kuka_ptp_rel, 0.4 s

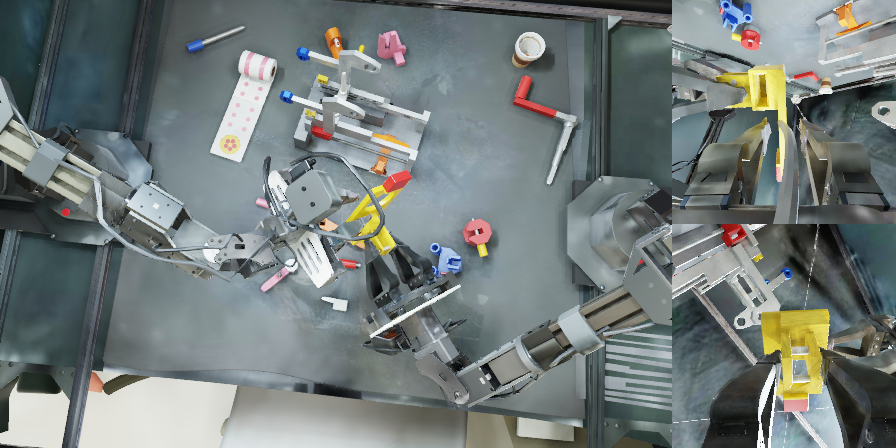R joints 39 23 15 -82 90 -21, -80 -32 198, 81 57 -11, -45 74 50, 26. L joints -24 -1 20 67 50 -99, -45 2 233, 44 -75 -49, 82 56 -10, 24. Camera -196 22 919, 19 1 -98, 9 -100 1

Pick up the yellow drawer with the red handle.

R: GRIP(0.0)
L: PTP_REL {A1 -0.02, A2 -0.06, A3 -0.14, A4 -0.13, A5 0.07, A6 0.20}
L: GRIP(24.1)
